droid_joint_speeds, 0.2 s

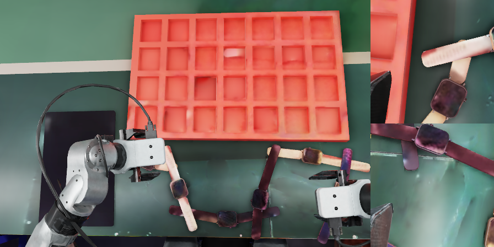R joints 8 -75 -8 -27 22 9 74, 182 -180 130, 5 57 -82, 99 6 10, 64. L joints -35 64 -19 -21 -4 41 -80, 269 143 117, 14 -48 -86, -99 -9 -12, 70. Camera 158 9 845, 24 9 -97, 0 -100 -9

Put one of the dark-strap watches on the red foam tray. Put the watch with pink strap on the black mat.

[-0.74, -0.04, 0.77, 0.05, -0.25, -0.20, 0.11, 0.22, -0.42, 0.29, -0.71, -0.14, -0.10, -0.26, 0.10, 0.21]
